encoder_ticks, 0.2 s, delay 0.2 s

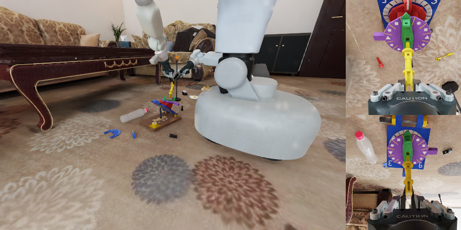R joints -59 77 38 91 167 0 88, 405 -84 295, 18 87 -45, -98 18 -5, 29. L joints -29 -63 95 -91 126 -17 -27, 409 -45 268, -6 -49 -87, 98 -18 4, 15. Camera -126 840 474, 47 -78 -41, -86 -52 0
1373,2921,2478,3082,3943,2047,3044,29,1718,1329,3131,1010,3477,1857,1738,15

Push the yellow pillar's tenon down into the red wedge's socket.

1373,2920,2479,3082,3943,2047,3044,30,1718,1320,3138,1015,3482,1854,1741,0
